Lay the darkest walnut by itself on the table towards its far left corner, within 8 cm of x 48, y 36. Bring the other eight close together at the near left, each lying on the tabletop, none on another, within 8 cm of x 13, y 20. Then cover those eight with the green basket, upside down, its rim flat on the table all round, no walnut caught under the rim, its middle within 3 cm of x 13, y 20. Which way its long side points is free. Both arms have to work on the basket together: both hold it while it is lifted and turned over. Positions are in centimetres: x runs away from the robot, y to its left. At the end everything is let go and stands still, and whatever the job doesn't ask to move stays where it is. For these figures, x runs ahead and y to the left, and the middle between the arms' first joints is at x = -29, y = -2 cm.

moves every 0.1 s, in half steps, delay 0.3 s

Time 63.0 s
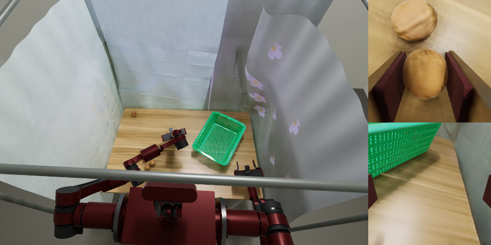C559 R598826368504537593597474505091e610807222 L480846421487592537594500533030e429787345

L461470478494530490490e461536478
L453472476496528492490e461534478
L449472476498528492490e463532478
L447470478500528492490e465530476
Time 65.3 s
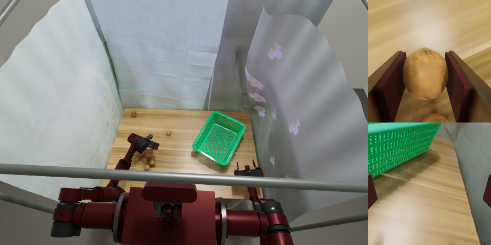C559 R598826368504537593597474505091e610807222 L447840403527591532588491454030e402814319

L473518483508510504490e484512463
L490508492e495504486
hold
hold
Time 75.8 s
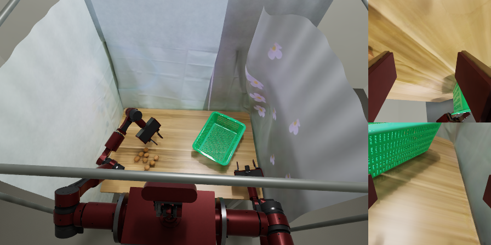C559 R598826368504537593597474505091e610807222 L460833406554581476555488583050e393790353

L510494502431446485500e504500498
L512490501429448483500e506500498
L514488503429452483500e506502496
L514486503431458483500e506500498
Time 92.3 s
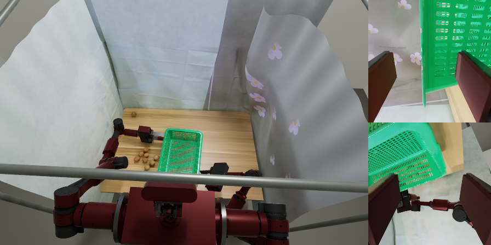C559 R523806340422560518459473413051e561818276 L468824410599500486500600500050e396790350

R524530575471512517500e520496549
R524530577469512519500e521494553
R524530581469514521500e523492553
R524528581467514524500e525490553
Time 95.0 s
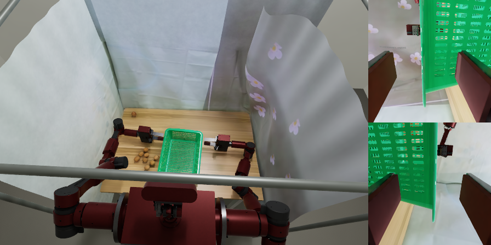C559 R534824403401506513494400500051e580806321 L468824410599500486500600500050e396790350

hold
hold
hold
L510500500e504510490
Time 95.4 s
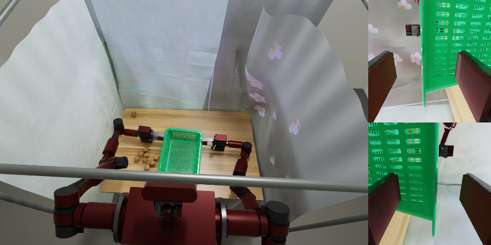C559 R530824403401506512494400500051e577805321 L468824410599500486500600500050e396791350

L528498499500498500500e507518484
L532498498e509522480
L518502497e504510490
L504500498
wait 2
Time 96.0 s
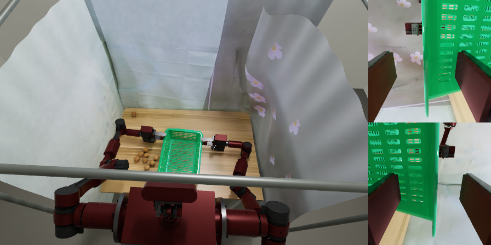C559 R530824403401506512494400500051e577805321 L472824410599500487500600501050e397792348

hold
hold
R500500500500500500460 L500500500500500500460
R498500500500500500460 L500500500500500500460
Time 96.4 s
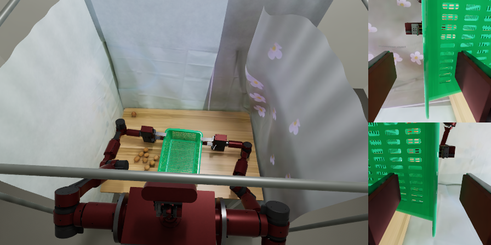C559 R530824403401506512494400500051e577805321 L472824410599500487500600501050e397793348

R500500500500500500474 L500500500500500500474
R500500500500500500486 L500500500500500500486
hold
hold
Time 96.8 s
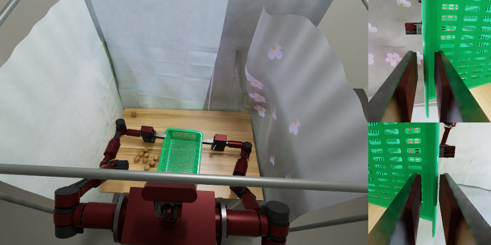C559 R530824403401505512495400500009e577805321 L472824410599500487500600501008e397793348

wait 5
R500488500504500500498 L500488500504500500497
R500476500510500500498 L500476500510500500497
R500470500512498499498 L500476498512500499497
R500470500512498499498 L500474500512500497497
R500470498514500499498 L500472500514500497497
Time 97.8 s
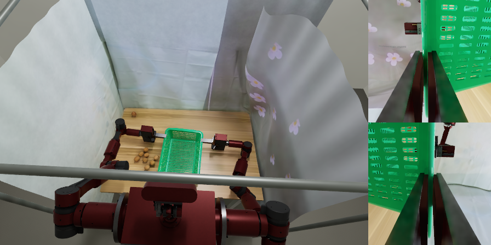C559 R530822403401505513494400498003e577805322 L472822411599501488500600502003e397794347

R498470498514500499498e474490505 L500472498514500499497
R498480500508498500498e475488511 L500482500508500500498e528500495
R498480498508498500498 L502480500508500498498
R500472498514500499498 L502472500512500497498
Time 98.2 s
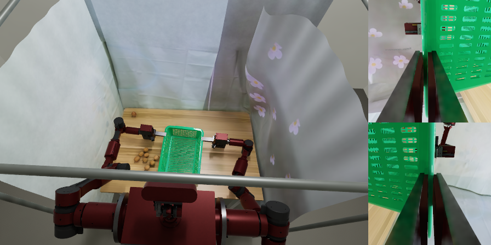C559 R530816403401505513493401488003e575805322 L472816411599501487501599512003e399796344

R498470498514500497498 L500472500514500499498
R498470500514498497498 L500472500514500499498
R500470500514498499498 L500474498514500497498
R500474498512498499498e478488509 L500476498514500497498e522496497
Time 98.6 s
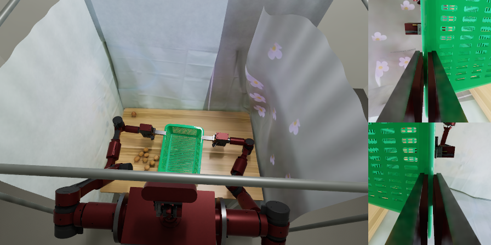C559 R530811403401505513492402481003e571803323 L472811411599501487502598519003e403796343

R500474498514500499498e476486509 L500474500514500497498e526494499
R498470498516500499498 L502472500514500499498
R498470498514498499498 L500472500514500499498
R498472498514498497498 L500474500516500497498
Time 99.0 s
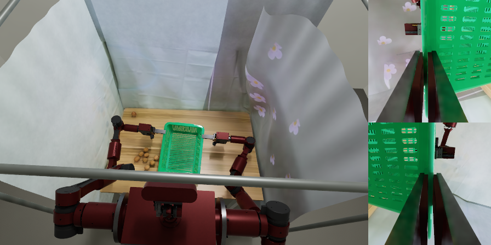C559 R530806403401506513491405471003e568802324 L472806410599500488503596528003e406797342

R500470498516498497498 L500472500516500497498
R500480498510500500498 L500482500510500500498e524490503
R500480498514500499498 L500482500514500497498e526488503
R500472500520498499498e486488509 L502472500520500497498
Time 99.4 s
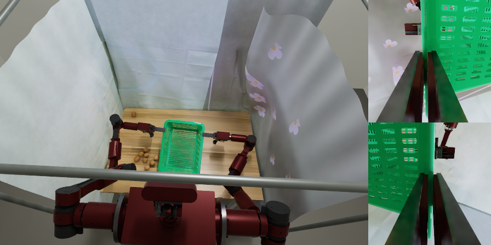C559 R530800403401506513490408461003e566801325 L472800410599501488504592539003e409796342

R498470498520498497498e486488511 L500472498520500497498
R498474498518498497498 L500478498518500497498
R500476498522498499498 L500476500522500497498
R500472498526498499498 L500472500526500497498e518488505
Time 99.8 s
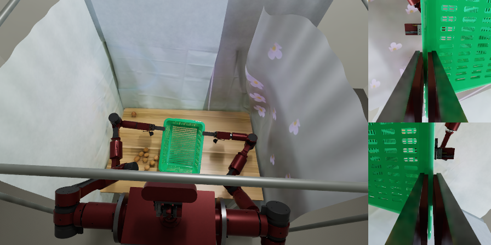C559 R530795403401506513489414451003e564800326 L472795410599501488506587549003e412795342

R498472498524498497498 L500474498524500497498e520488505
R498472498530498497498 L500474498530500497498
R500470496536498496498 L500472500536500496498
R500482496522500497498 L500482500522500497498
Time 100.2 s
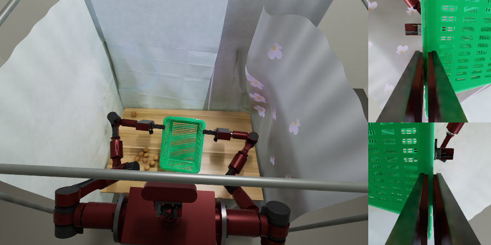C559 R530790403401505513488423437003e564799327 L472790410599500488507577563003e414794343

R498488498524498497498 L500488500524502497498
R500484498536498496498 L500486498534502496498
R500488496538498496498 L500488498538500494498
R500494496538498494498 L500494498538500494498
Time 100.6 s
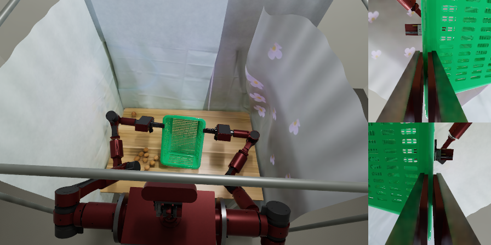C559 R530785402401505513486438422003e564798327 L472785410599500488509562578003e415793343

R500484498538498494498 L500486500538500494498
R500476498538498496498 L500476500538500494498
R500484498522498497498 L498484500522500497498
R498484498522498497498 L500484500522500497498
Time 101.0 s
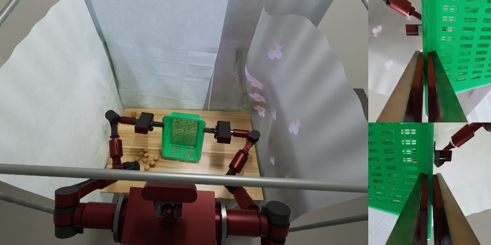C559 R530783402401506513486463408003e564799327 L472783409599500487512538592003e414793343

R500476498534498496498 L500478500534500496498
R500484500522498497498 L500484500522500497498
R500496500 L500496500
hold
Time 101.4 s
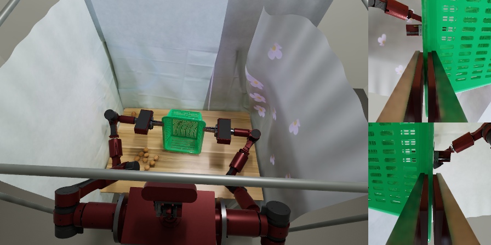C559 R529779401401506513486484402003e565799328 L471779409599500487513517598003e414793344

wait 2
R500500498516500499498 L500500500518500499498
R500500500532498496498 L500500500532500496498
R500504498536498494498 L500504498536500494498
R500508496536498494498 L500508496536500494498
